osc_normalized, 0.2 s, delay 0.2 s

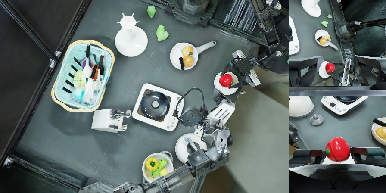R -255 -187 66, 49 58 -66, 77 -64 0, 51. L -198 -37 279, 38 -76 -53, -25 -64 73, 62. Camera -101 236 1280, 10 -19 -98, -91 -40 -1

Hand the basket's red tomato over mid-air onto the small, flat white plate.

[0.000, 0.001, -0.026, 0.000, 0.000, 0.000, 0.70, 0.000, 0.000, 0.000, 0.001, 0.002, 0.003, -1.00]
